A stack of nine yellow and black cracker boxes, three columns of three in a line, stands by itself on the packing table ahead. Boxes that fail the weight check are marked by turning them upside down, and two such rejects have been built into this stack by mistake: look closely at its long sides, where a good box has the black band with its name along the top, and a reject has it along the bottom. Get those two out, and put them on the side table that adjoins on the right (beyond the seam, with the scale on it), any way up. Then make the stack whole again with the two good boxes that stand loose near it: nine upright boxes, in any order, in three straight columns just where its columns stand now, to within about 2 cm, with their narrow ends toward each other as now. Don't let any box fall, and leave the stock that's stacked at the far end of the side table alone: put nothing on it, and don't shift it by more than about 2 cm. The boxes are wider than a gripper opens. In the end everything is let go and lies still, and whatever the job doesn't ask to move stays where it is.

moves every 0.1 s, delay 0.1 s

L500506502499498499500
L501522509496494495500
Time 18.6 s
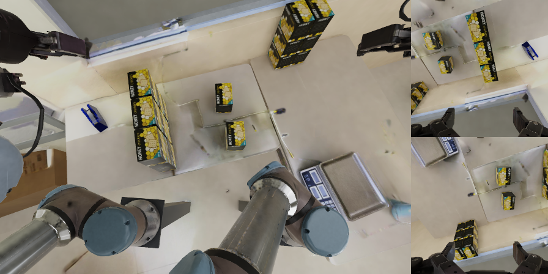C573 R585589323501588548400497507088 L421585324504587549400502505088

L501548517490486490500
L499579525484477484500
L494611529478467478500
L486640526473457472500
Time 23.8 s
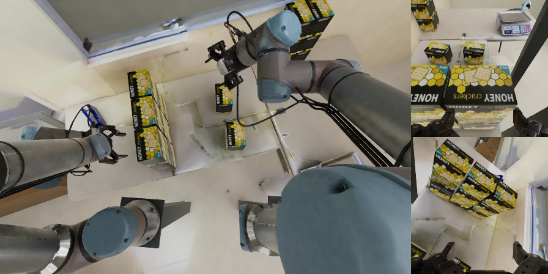C573 R496656356447582520454452575088 L410695301561578512520500402088

R410563445475510510500
R412563438474510509500
R417561433474510507500
R424557431475510506500
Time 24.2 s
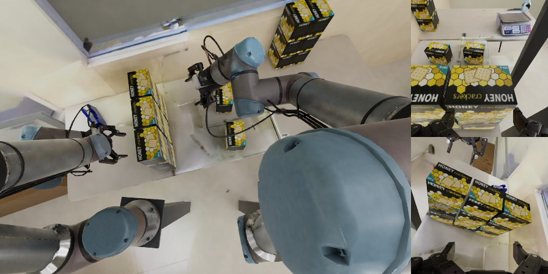C573 R475671344441580508464465586088 L410695301561578512520500402088

R432553430476509504500
R440549431478508503500
R448544434480507502500
R456539439482506501500
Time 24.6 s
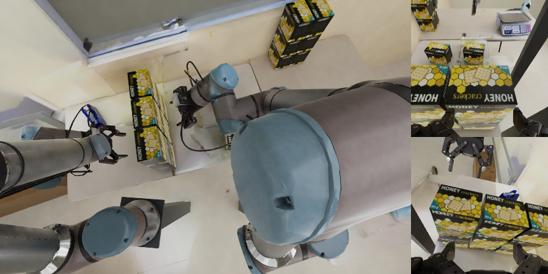C573 R458684328438579497472482594088 L410695301561578512520500402088

R463533446484505500500
R471527453486504500500
R478521462489504500500
R484515473492503500500
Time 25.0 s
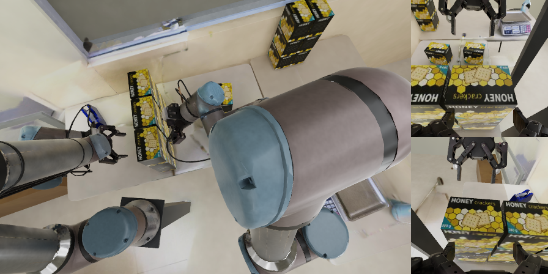C573 R448692314438577489477495597088 L410695301561578512520500402088

R490510482495502500500
R494506490497501500500
R497503494
R499502497
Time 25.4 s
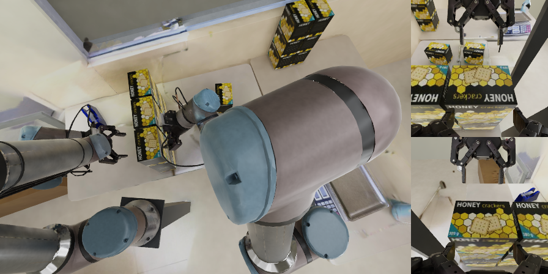C573 R446695309437577487479500598088 L410695301561578512520500402088

R499501498
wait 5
R500506501 L501505500
R499512501 L501511500
R498517501 L501517501
R497521501 L502521501
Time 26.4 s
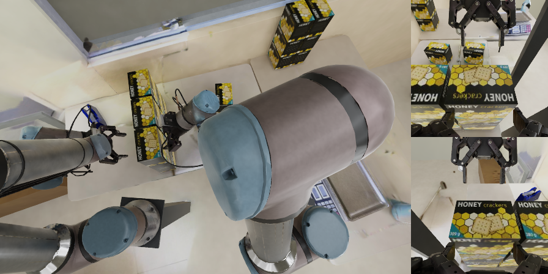C573 R445696309437577486479501598088 L410696301561578512520500402088

R496522501 L502523501
R496523501 L502524501
R496524501 L502524501
R497520501 L502520501
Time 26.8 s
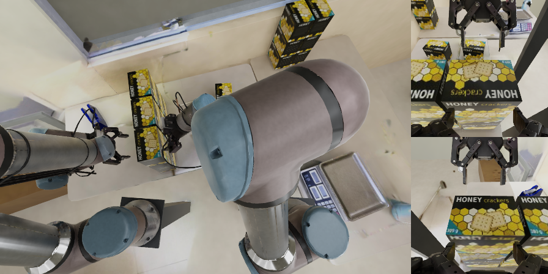C573 R444702308437577486479501598088 L410701302561578512520500402088

R496520501 L502520501
R496520501 L503521501
R495521501 L503522501
R494523501 L504523501
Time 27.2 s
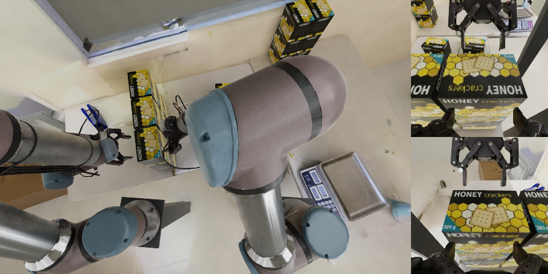C573 R444707308437577486479501598088 L411706302561578512520500402088

R494523501 L504524501
R494521501 L504521501
R493520501 L505520502
R492518501 L507518502
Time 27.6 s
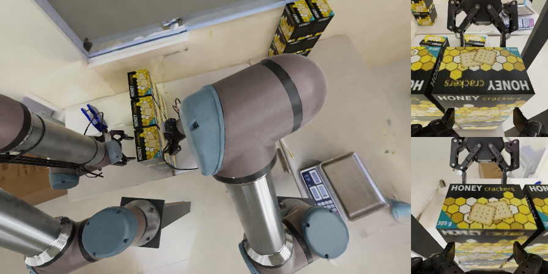C573 R442712308437577486479501598088 L412712302561578512520500402088

R493514501 L506514502
R494510501 L506510502
R495506501 L505506501
R494504501 L506504501
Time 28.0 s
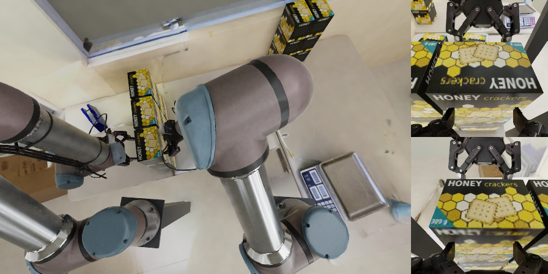C573 R441716308437577486479501598088 L413715303561578512520500402088

R493502500 L507502501
R492501500 L508501502
R491500500 L509500502
R492500500 L508500502
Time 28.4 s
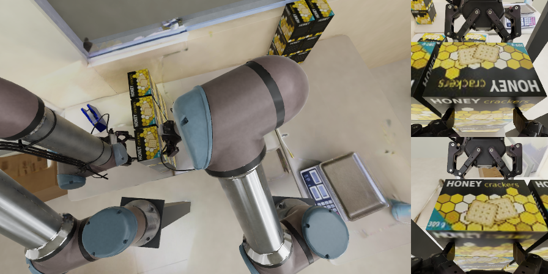C573 R439716308437577486479501598088 L415716303561578512520500402088

R492500500 L508500501
R494499500 L506499501
R494498500 L506498500
R495494499 L506495500
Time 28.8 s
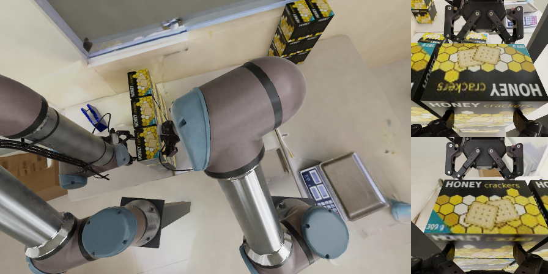C573 R438717308438577486479501598088 L415716303560579513520500402088

R494491499 L506491500
R493487501 L505488501
R493484500 L505485501
R493481500 L504483500
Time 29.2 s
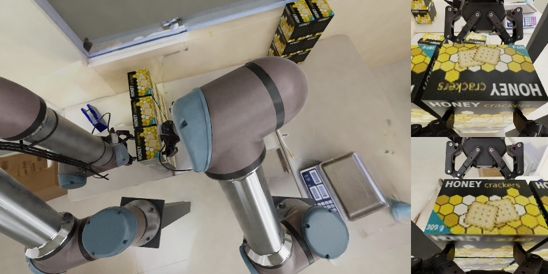C573 R439716308438577486479501598088 L416715303560579512520500402088

R494479500 L505482500
R494483500 L505486500
R494488501 L505490501
R494492500 L506493501
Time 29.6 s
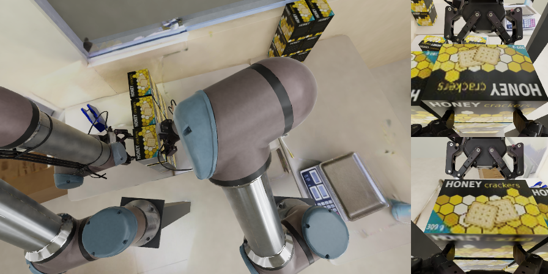C573 R438712308438577486479501598088 L415711303560579512520500402088

R494493500 L505496500
R494494500 L505497500
R494495500 L505498500
R494496500 L506498501
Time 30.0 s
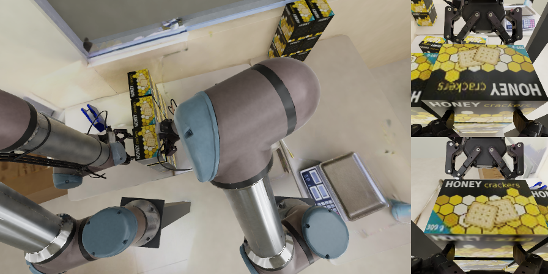C573 R438711308438577486479501598088 L415710303560579512520500402088

R494496500 L505498501
R494496500 L505498500
R494496500 L505498500
R494496500 L505498501
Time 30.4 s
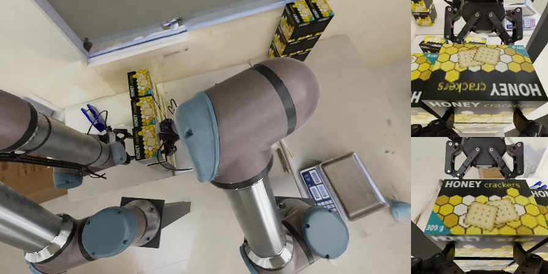C573 R438711308438577486479501598088 L415710303560579512520500402088

R494496501 L505499501
R494496501 L505499501
R494496500 L505499500
R494496499 L505499500
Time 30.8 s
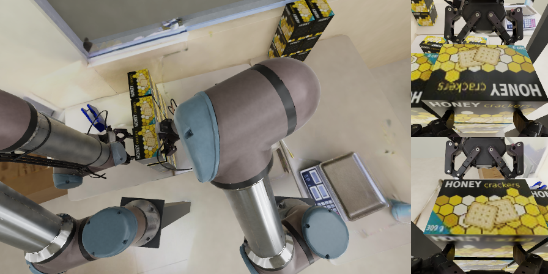C573 R438711308438577486479501598088 L415710303560579512520500402088

R494496500 L506499501
R494496500 L506499501
R494496500 L505499501
R494496500 L505499500
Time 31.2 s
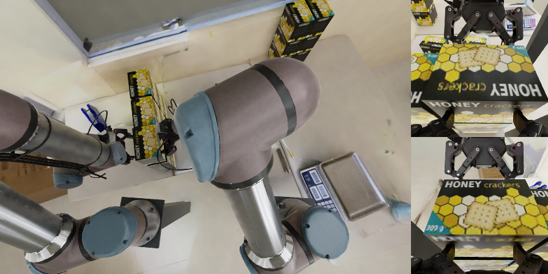C573 R438711308438577486480501598088 L415710303560579512520500402088

R494496500 L505499500
R494496501 L506498501
R494496500 L505498501
R494497500 L505499500
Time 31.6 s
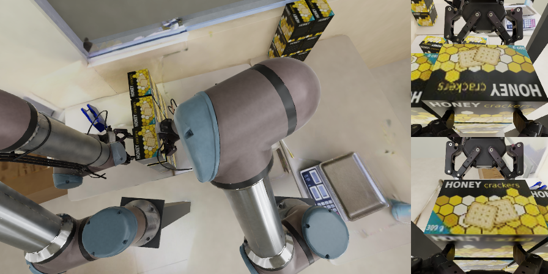C573 R438711308438577486479501598088 L415710303560579512520500402088

R494496499 L505499500
R494496500 L505498500
R494491499 L506493500
R495485497 L506487498
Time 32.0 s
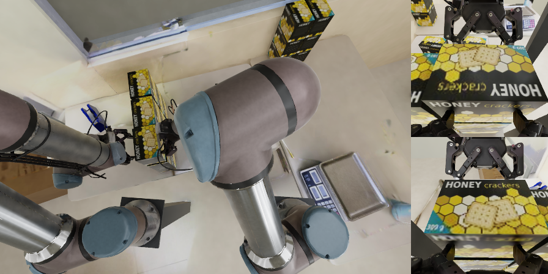C573 R438711308438577486479501598088 L415710303560579512520500402088

R495479495 L506481496
R496475494 L507478494
R496473493 L507476494
R496473493 L507475494
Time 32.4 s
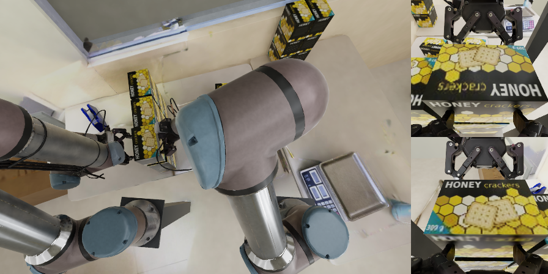C573 R439708307438577486479501598088 L416707302560579512520500402088

R496473493 L507475494
R496476493 L507479494
R495476494 L507479495
R495476495 L507479496
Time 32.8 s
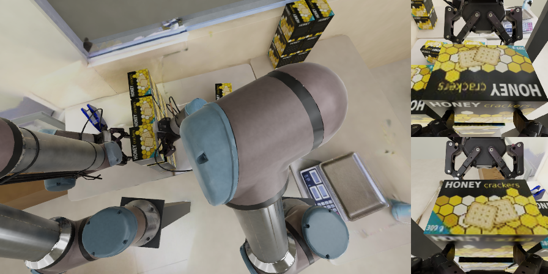C573 R439702306438577486479501598088 L416701301560579512520500402088

R495474495 L507477496
R495473495 L507475496
R495472496 L506475497
R495474496 L507476497
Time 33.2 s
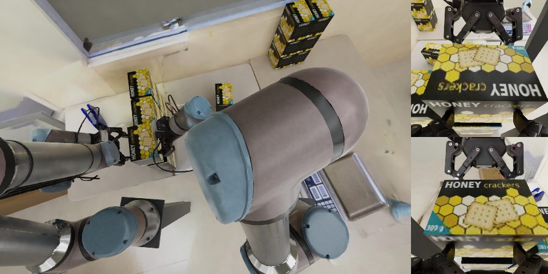C573 R439697305438577486479501598088 L416696300560579512520500402088

R495473497 L506476498
R494473499 L506475500
R494473501 L506475502
R494474501 L506477503
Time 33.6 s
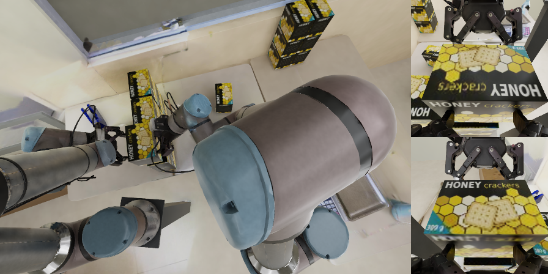C573 R439692304438577486479501598088 L416691299560579512520500402088

R494473503 L505476505
R493473505 L504477507
R492474507 L504478508
R492476510 L504479512
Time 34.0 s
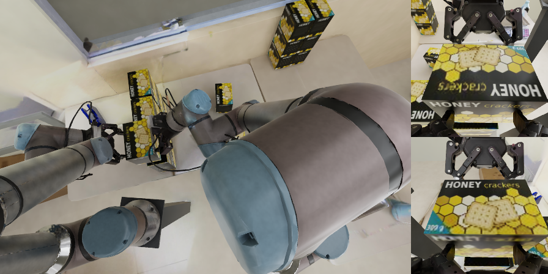C573 R439686304438577486479501598088 L416686300560579512520500402088

R492476513 L503479514
R492478513 L503481515
R491481516 L502483518
R491483518 L502485520
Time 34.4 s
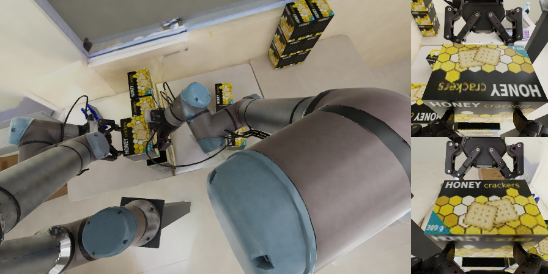C573 R439682307438577486479501598088 L416681302560579512520500402088

R490484520 L502486521
R490486518 L502488519
R490488519 L502491521
R490490520 L502493521
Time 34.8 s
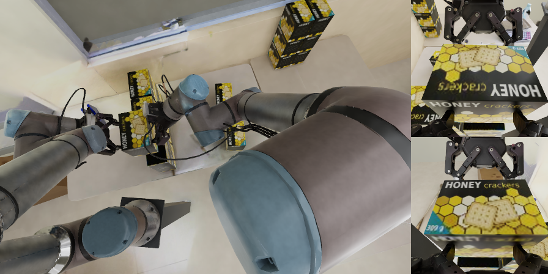C573 R438679312438577486479501598088 L415678307560579512520500402088

R490491521 L501493523
R489491522 L501494524
R489493523 L501494525
R490493520 L502495522
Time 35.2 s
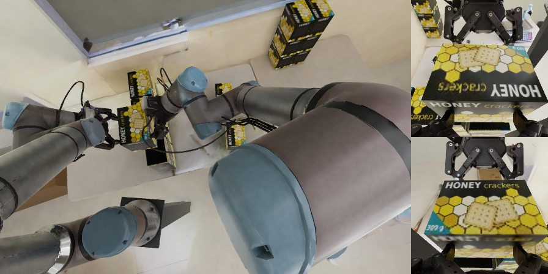C573 R437677317438577486479501598088 L414677312560579512520500402088

R490494520 L502496522
R490494520 L502496522
R489496522 L501497524
R489496523 L501497525
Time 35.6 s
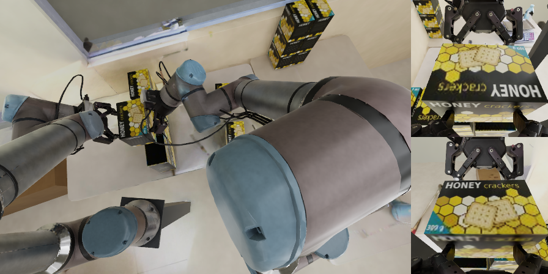C573 R436677322438577486479501598088 L413676317560579512520500402088

R489495523 L501497525
R489495524 L501497525
R488496524 L500498526
R489496524 L500498526
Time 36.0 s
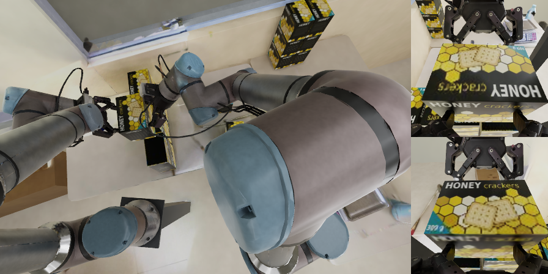C573 R435676327438577486479501598088 L412676323560579512520500402088

R489496524 L501498526
R489496524 L500498525
R488497524 L500499526
R489497524 L500499526
